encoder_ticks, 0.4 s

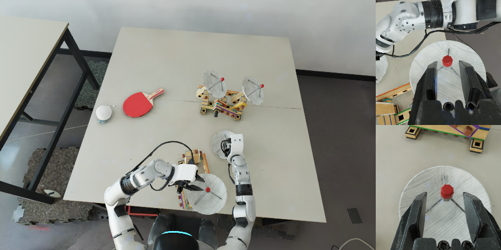R joints -59 -34 22 44 44 35 4, 484 -193 114, 85 12 -51, 14 -99 -1, 42. L joints -88 45 -41 -3 -70 57 -50, 238 -57 284, -14 -86 -49, -99 14 4, 26. Camera 65 -12 1050, 47 2 -88, 6 -100 1
1382,1657,2303,2548,2546,2448,2094,42,1042,2563,1580,2014,1254,2697,1480,26

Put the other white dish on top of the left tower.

1345,1700,2320,2684,2507,2362,2132,42,1042,2563,1580,2014,1254,2697,1480,26
